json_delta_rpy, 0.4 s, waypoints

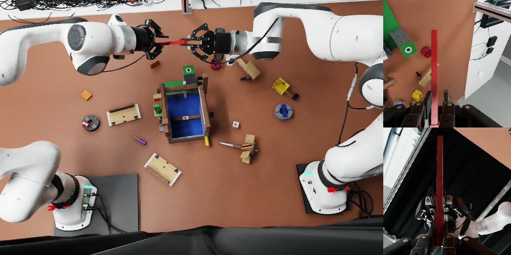R 447 28 407, 1 99 13, -82 8 -57, 15. L 479 94 382, 44 -62 -64, 79 -6 61, 21. Camera -165 28 1171, 35 -1 -94, -6 -100 -1

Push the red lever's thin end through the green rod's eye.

{"right": {"rotation": {"roll": 0.0, "pitch": -0.1, "yaw": 0.0}, "grip": 0.00}, "left": {"position": {"x": -25.2, "y": 35.2, "z": 26.0}, "rotation": {"roll": -0.7, "pitch": 1.1, "yaw": -0.1}}}
